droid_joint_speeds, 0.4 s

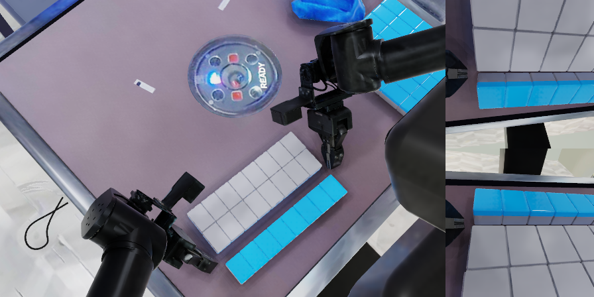R joints -29 -40 71 -81 -7 39 79, 211 -191 23, -65 34 -68, 71 -3 -70, 0. L joints -37 35 -81 -77 11 39 -80, 228 158 24, -68 -28 -67, -71 4 71, 0. Camera 138 199 972, 25 -23 -94, -67 -74 0

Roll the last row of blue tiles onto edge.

[0.11, -0.07, -0.01, -0.17, -0.02, 0.06, -0.10, 1.00, 0.09, 0.09, 0.00, -0.19, 0.02, 0.08, 0.10, 1.00]
